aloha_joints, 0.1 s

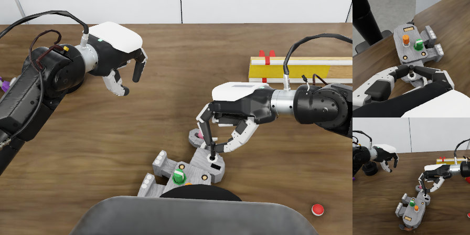R joints -64 -40 85 7 23 -9 12, 404 -28 94, -55 49 -67, 66 75 0, 8, tips -5 129 178, -4 155 174, -14 122 115, -33 124 111, -52 127 109. L joints -40 30 -30 7 35 6 -50, 532 130 119, -13 -15 -98, 84 -55 -3, 21, tips 9 123 178, 7 162 175, 17 123 114, 36 124 110, 55 127 108. Camera -5 -6 864, 52 5 -85, 0 -100 -6
[-0.699, 0.527, -0.526, 0.129, 0.603, 0.103, -0.873, 0.20, 0.009, 0.123, 0.178, 0.007, 0.162, 0.175, 0.017, 0.123, 0.114, 0.036, 0.124, 0.110, 0.055, 0.127, 0.108, -1.121, -0.692, 1.490, 0.125, 0.401, -0.165, 0.210, 0.07, -0.005, 0.129, 0.178, -0.004, 0.155, 0.174, -0.014, 0.122, 0.115, -0.033, 0.124, 0.111, -0.052, 0.127, 0.109]

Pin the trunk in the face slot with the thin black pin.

[-0.699, 0.527, -0.526, 0.129, 0.603, 0.103, -0.874, 0.27, 0.009, 0.123, 0.178, 0.007, 0.162, 0.175, 0.017, 0.123, 0.114, 0.036, 0.124, 0.110, 0.055, 0.127, 0.108, -1.100, -0.687, 1.488, 0.133, 0.366, -0.186, 0.175, 0.00, -0.005, 0.129, 0.178, -0.004, 0.155, 0.174, -0.014, 0.122, 0.115, -0.033, 0.124, 0.111, -0.052, 0.127, 0.109]
